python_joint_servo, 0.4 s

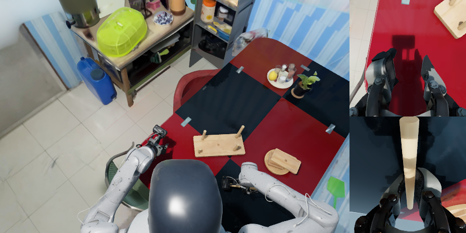R joints -14 -17 -14 -109 -44 -32 63, 290 -376 14, -2 -15 -99, 99 -13 0, 14. L joints 67 -71 -63 -113 65 2 -67, 472 74 175, 62 -39 -68, -54 -84 -1, 36. Camera 21 13 1300, 48 0 -88, 2 -100 1
right.servo_j([-0.249, -0.297, -0.243, -1.898, -0.766, -0.556, 1.093])
right.gripper.move(0.014)
left.servo_j([1.173, -1.248, -1.104, -1.973, 1.136, 0.029, -1.162])
left.gripper.move(0.036)

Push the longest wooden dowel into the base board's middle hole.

right.servo_j([-0.177, -0.256, -0.164, -1.867, -0.578, -0.596, 1.035])
right.gripper.move(0.000)
